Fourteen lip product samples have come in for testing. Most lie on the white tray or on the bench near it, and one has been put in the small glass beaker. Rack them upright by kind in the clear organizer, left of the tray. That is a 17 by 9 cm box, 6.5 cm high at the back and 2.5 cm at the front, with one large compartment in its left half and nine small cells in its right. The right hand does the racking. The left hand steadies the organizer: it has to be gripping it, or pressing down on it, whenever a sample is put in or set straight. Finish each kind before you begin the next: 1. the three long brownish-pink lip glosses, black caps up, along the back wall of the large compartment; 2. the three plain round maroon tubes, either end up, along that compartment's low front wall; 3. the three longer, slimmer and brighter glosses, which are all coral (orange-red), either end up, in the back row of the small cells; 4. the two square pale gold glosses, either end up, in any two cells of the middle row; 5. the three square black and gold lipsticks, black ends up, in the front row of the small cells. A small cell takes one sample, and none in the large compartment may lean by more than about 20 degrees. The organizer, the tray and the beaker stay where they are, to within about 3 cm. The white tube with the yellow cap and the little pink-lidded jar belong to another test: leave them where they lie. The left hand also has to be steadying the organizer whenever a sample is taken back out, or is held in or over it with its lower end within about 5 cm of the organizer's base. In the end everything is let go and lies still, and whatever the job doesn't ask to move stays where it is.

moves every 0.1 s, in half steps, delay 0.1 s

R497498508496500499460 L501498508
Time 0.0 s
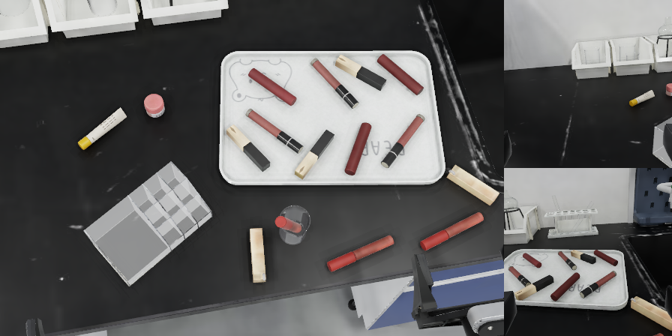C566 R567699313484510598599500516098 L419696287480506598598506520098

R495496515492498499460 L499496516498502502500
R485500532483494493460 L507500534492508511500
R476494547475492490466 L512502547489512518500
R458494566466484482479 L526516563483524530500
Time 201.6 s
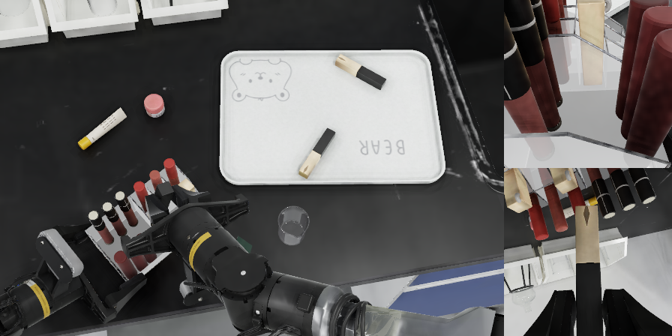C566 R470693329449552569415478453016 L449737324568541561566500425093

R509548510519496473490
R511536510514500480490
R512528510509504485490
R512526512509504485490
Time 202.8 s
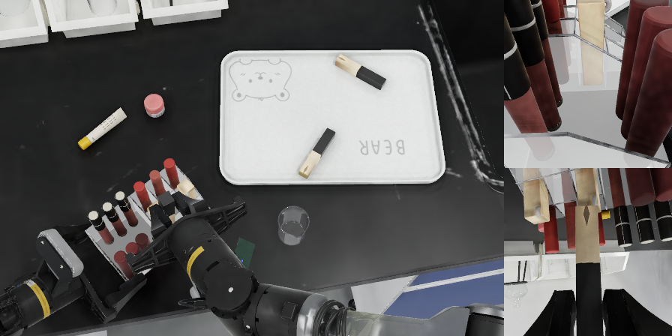C566 R471700330453552571415495448016 L449737324568541561566500425093

R497514504499502496490
R491530503497504491490
R487548506494504485490
R483556505493506483490
R486546502496504489490
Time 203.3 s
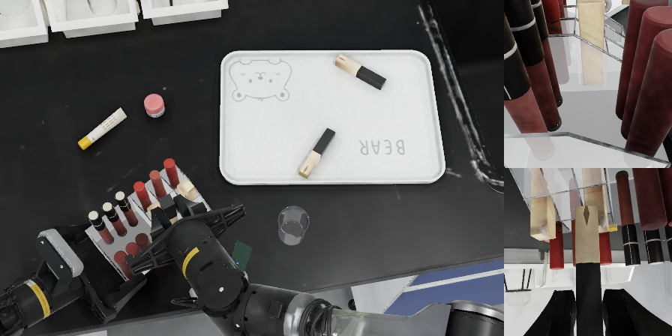C566 R470706331458556571414500449016 L449737324568541561566500425093

R490536498497502495490
R492516499
R494502499
R494496497
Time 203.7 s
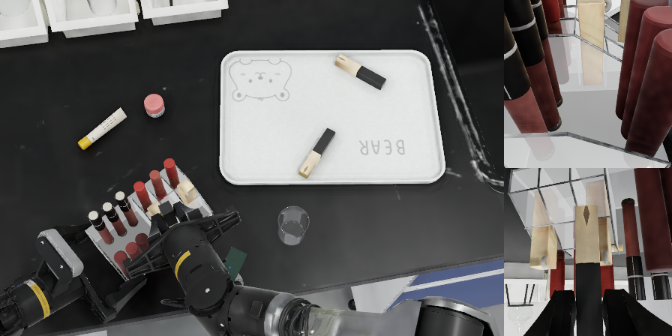C566 R469713331462559571413503451016 L449737324568541561566500425093

R494494497
R494494497
R494496497
R496496497
R496496497
R496496497
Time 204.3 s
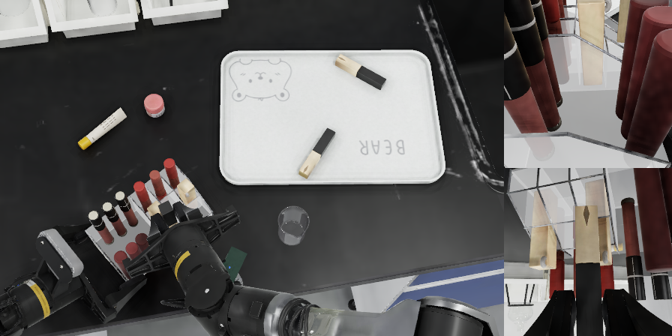C566 R469713331462559571413503451016 L449737324568541561566500425093

R496496497
R496498497
R498496500
hold
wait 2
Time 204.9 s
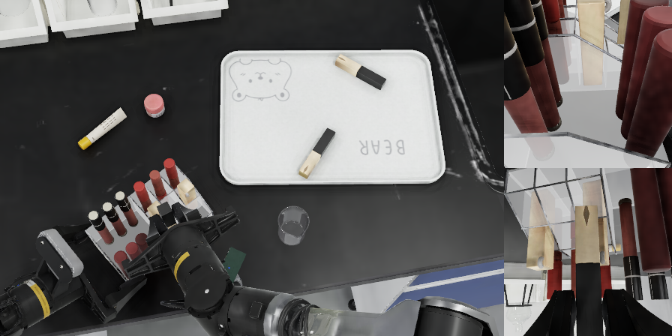C566 R469713331461559571413502451016 L449737324568541561566500425093

hold
R498506502500500498490
R496516501
R490524509501502496490
R487532514499502494490
R492538513
R500542510
R507542505500502500490
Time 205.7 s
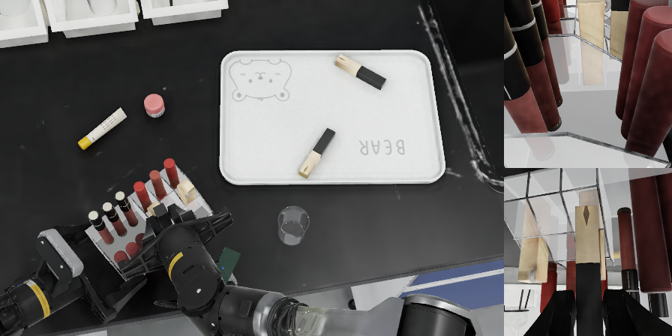C566 R467717332462560571413504450016 L449737324568541561566500425093

R514542502
R514536502502502502490
R514532502502502502490
R512524502
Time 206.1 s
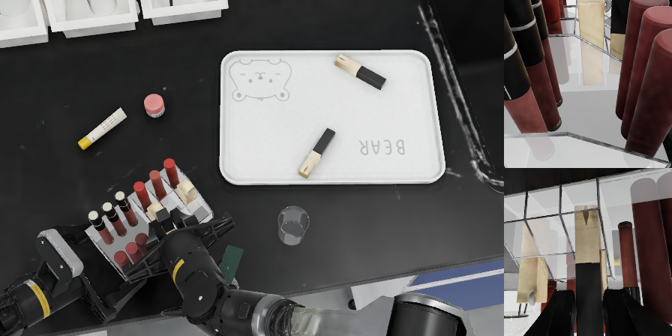C566 R467721332461559571413502450016 L449737324568541561567500425093

R510518504
R510514504
R512514504
R512514504
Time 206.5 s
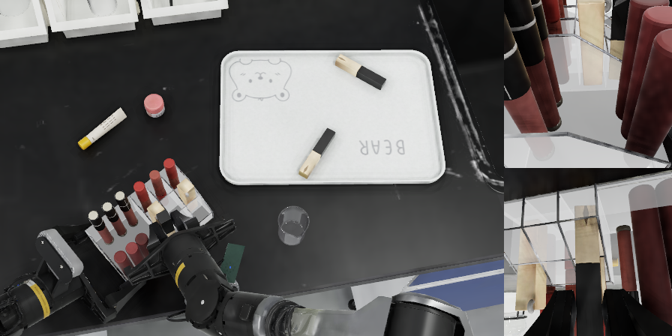C566 R467722331459558571414501449016 L449737324568541561567500425093

R512512504
R512510504
R510506504
R507502505
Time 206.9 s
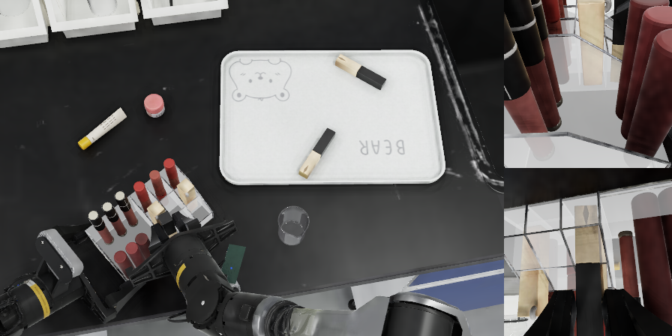C566 R468724331460559570414502450016 L449737324568541561567500425093

R505500505
R504498503
hold
hold
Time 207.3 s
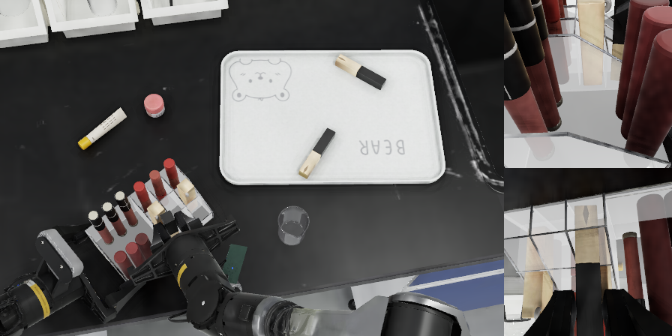C566 R469724332461559571413502451016 L449737324568541561567500425093

hold
hold
R500500500500500500514
R500500500500500500506
hold
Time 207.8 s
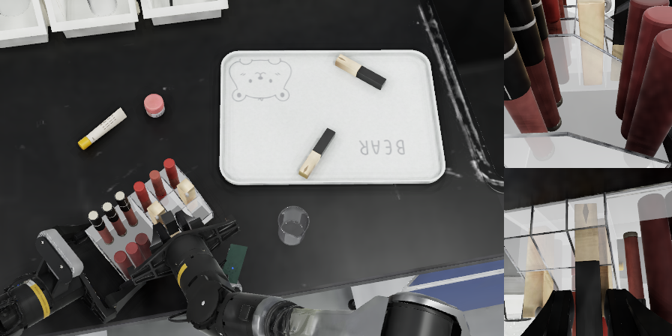C566 R469724332461558571413502451022 L449737324568541561567500425093

hold
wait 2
R503488492
R509476483
R512460476
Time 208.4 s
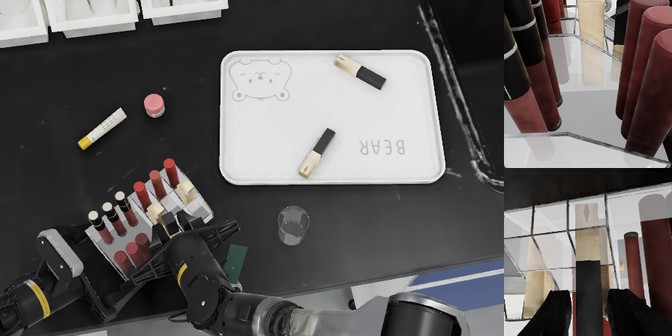C566 R469724331462559571413503451022 L449737324568541561567500425093

R513446472500498502500
R517450483492508509500
R524462492487518514500
R532478505480534525500
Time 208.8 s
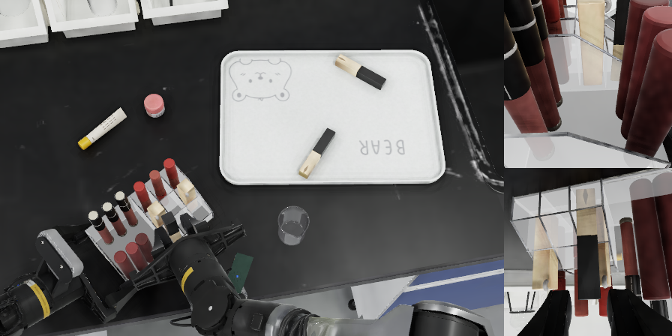C566 R471717328462559571412500453022 L449737324568541561567500425093

R536484516476544533500
R540490525471556542500
R541492533470562548500
R539492535469566550500
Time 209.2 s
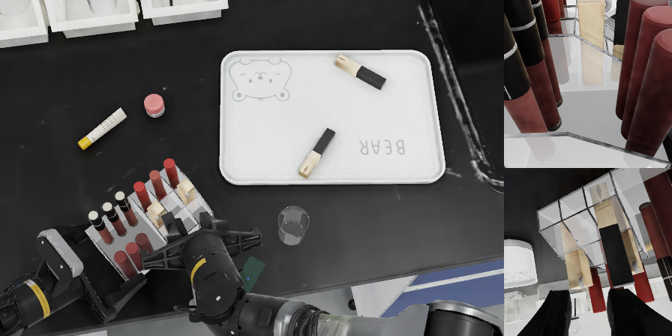C566 R478716330472563572404483478022 L449737324568541561567500425093

R534492536471566552500
R533492536473566552510
R533496536475566553510
R531498536477566553506
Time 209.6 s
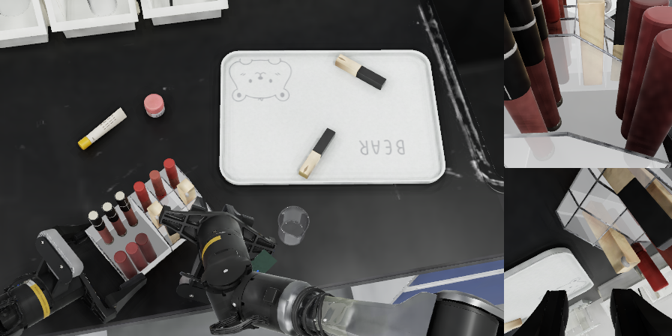C566 R486717336485568572411460519028 L449737324568541561567500425093

R530500538477566553500
R528502537479568551500
R526504539479568551500
R526508539481568552500
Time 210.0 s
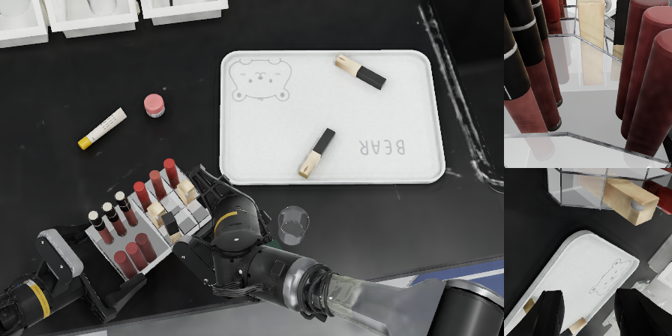C566 R494717341495573568438444555032 L449737324568541561567500425093

R526510539482568550500
R524512540483570550500
R524510540483570550500
R523510542485570550500
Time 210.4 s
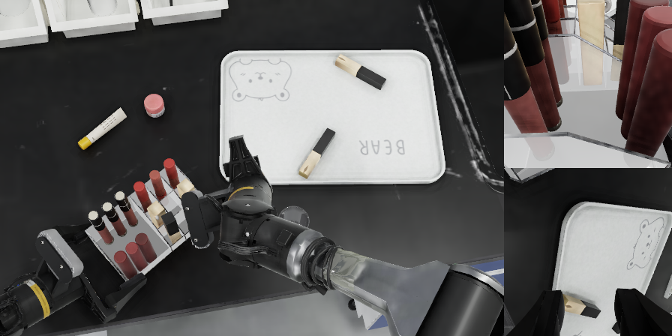C566 R501718347504579562479440578032 L449737324568541561567500425093

R523510542488570549500
R521510544490572549500
R521510544490572549500
R521510544492574547500
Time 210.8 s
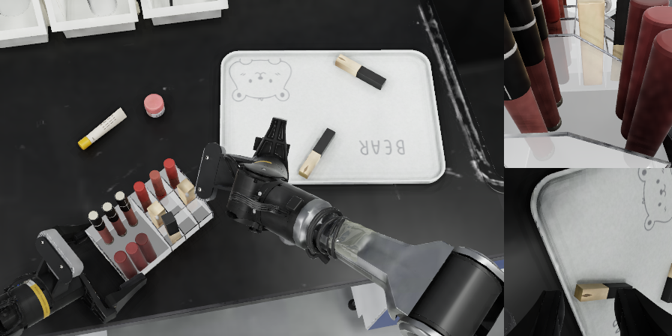C566 R507720352511584553525446581032 L449737324568541561567500425093

R521510544492574547500
R521510546494574546500
R520510548494574546500
R520510548494576546500
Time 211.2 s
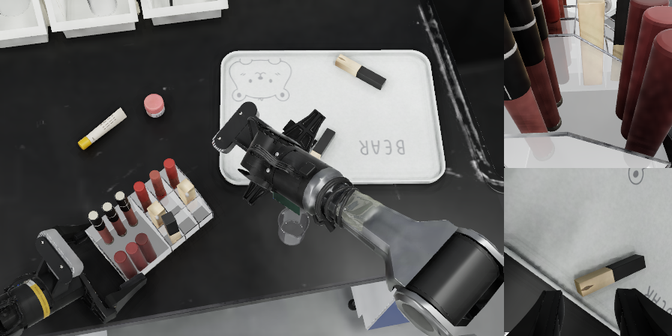C566 R514722357515589542566459563032 L449737324568541561567500425093

R520510548496576546500
R522510548497576544500
R522508550497578544500
R522510550497578542500
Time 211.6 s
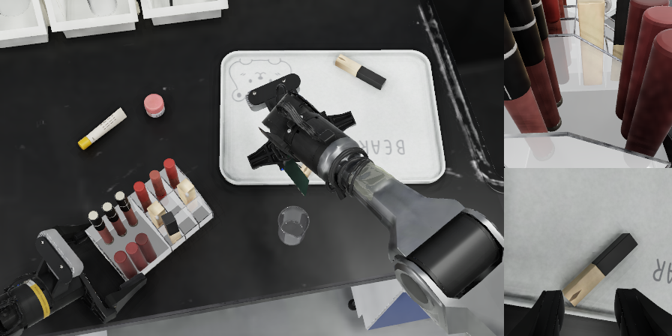C566 R520725363515594531593476529032 L449737324568541561567500425093

R522510550497578542500
R522512550497578540500
R522514550495578540500
R516514547496570536500
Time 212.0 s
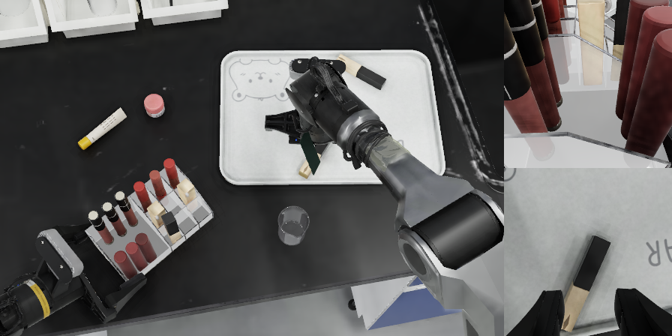C566 R527728369512597520599491487032 L449737324568541561567500425093

R513514543496564534500
R504514535500548526500
R497514532501534520500
R489506527506520515500
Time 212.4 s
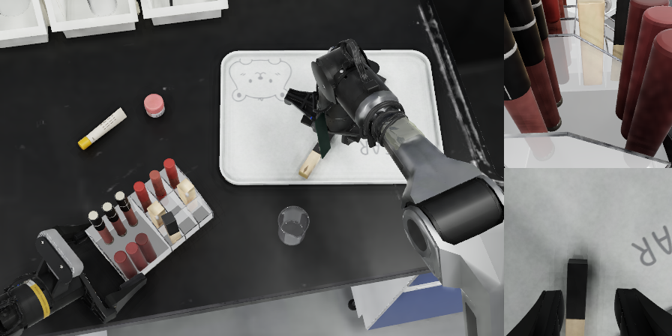C566 R532732372507599511589499455032 L449737324568541561567500425093

R484498522508510513500
R483492519508506512500
R483490519510504512500
R484490522510504512500
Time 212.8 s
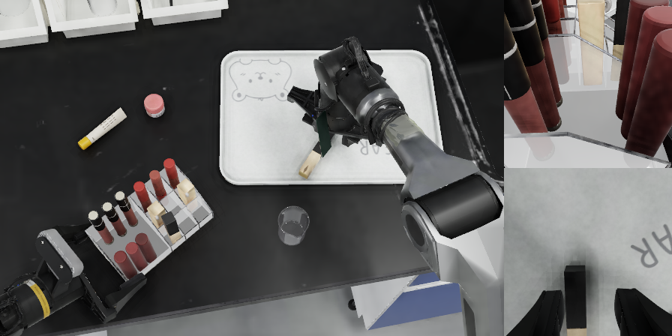C566 R532733373507599509587499451032 L449737324568541561567500425093

R485490520510504512500
R487490518509504510500
R489490516507502507500
R494492511505502505500
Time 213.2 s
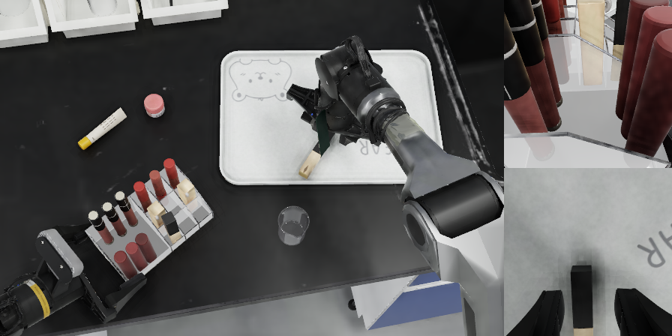C566 R531733374504599510587502450032 L449737324568541561567500425093

R497494508
R497496504
hold
hold
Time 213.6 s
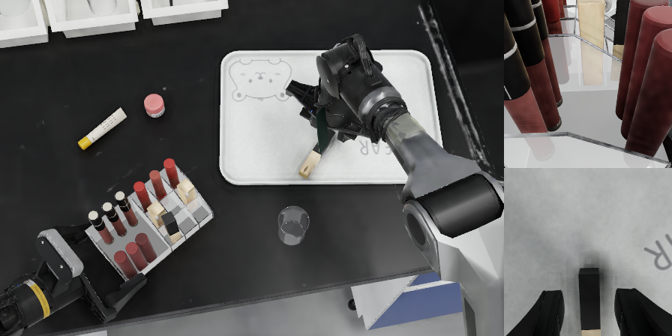C566 R530733375502599512586504449032 L449737324568541561567500425093

hold
R498508500498500500500
R498520500496500497500
R498530498494500497500
R501540496492500497500
R501540496492498497500
R499536496492498497500
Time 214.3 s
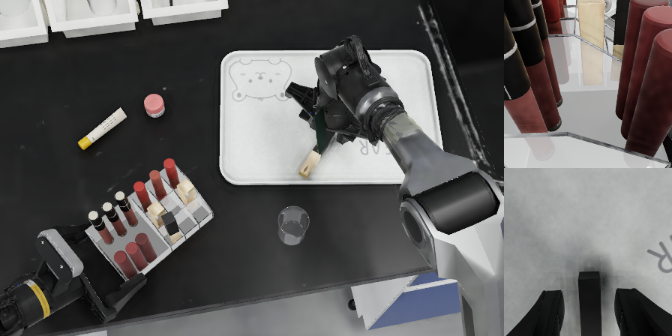C566 R530735375503599510586503449032 L449737324568541561567500425093

R503528496494500497500
R505522495496502497500
R512516488494512499500
R517516483492522501500
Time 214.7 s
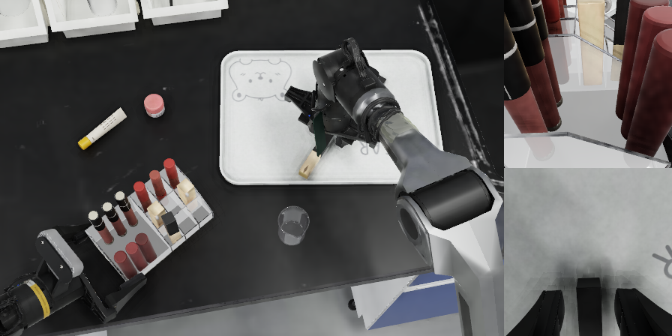C566 R530738375503600509585502448032 L449737324568541561567500425093

R525518472487536504500
R528516466482546509500
R527510462479556515500
R523504459476560520500
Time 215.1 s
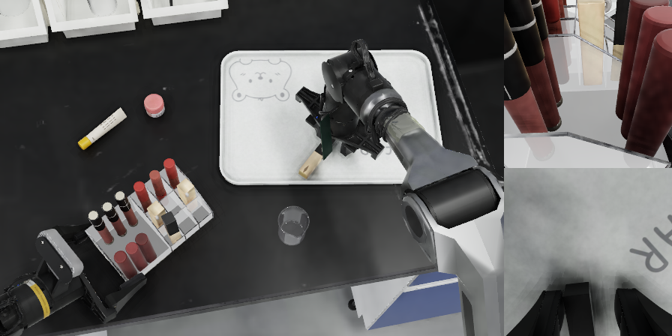C566 R534740373502600503573501432032 L449737324568541561567500425093

R516502456473558526492
R510502455473556530492
R505504456474550532500
R503504460478546533500
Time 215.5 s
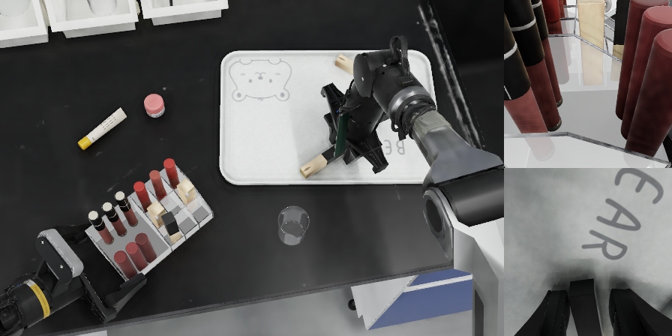C566 R536740369487599495547502412024 L449737324568541561567500425093

R501502472485536526500
R499502482490528521500
R498502486494516513500
R496504485494510509500
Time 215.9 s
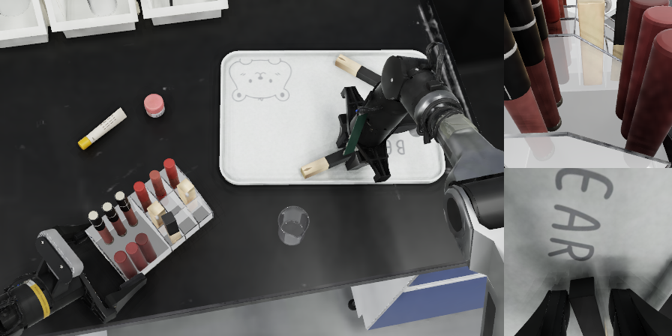C566 R538739367474596495528503404024 L449737324568541561567500425093

R496506485493506507500
R495506483493504505500
R495506483491502505500
R493508483491502503500
